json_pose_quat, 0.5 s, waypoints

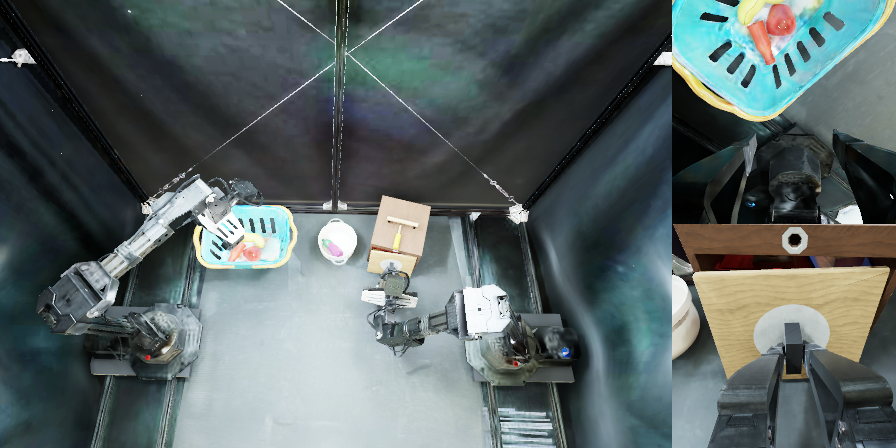R 205 -165 63, 95 -13 -29, -13 -99 0, 12. L 210 284 254, -2 2 -100, -66 -75 0, 62. Camera -222 7 1252, 43 -1 -90, 1 -100 2
{"right": {"position": [0.205, -0.165, 0.063], "rotation": [0.040, 0.801, -0.051, 0.595], "gripper": 0.012}, "left": {"position": [0.210, 0.284, 0.254], "rotation": [0.004, -0.937, 0.350, 0.012], "gripper": 0.062}}

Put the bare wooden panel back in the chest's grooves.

{"right": {"position": [0.205, -0.173, 0.065], "rotation": [0.050, 0.799, -0.061, 0.597], "gripper": 0.000}, "left": {"position": [0.209, 0.284, 0.254], "rotation": [0.005, -0.937, 0.350, 0.013]}}
